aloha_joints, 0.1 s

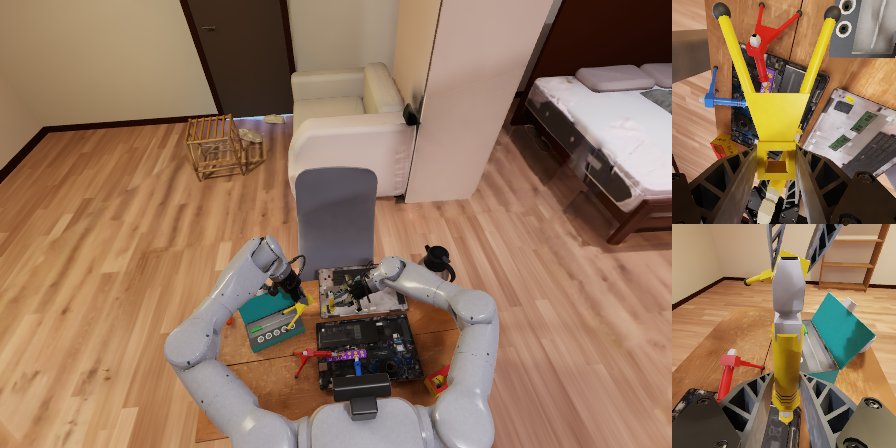R joints -5 -57 -21 -72 72 -9 55, 440 42 217, -15 89 -44, 99 16 -1, 18. L joints -7 -44 6 -78 143 -50 87, 430 128 278, -23 -43 -88, 90 24 -35, 28. Camera -90 41 1251, 66 -3 -75, -9 -100 -3
[-0.124, -0.774, 0.108, -1.362, 2.503, -0.872, 1.515, 0.34, -0.080, -0.986, -0.367, -1.249, 1.251, -0.163, 0.966, 0.22]

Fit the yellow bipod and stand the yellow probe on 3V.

[-0.273, -0.904, 0.225, -1.380, 2.548, -0.921, 1.530, 0.00, -0.080, -0.986, -0.367, -1.249, 1.251, -0.163, 0.966, 0.00]
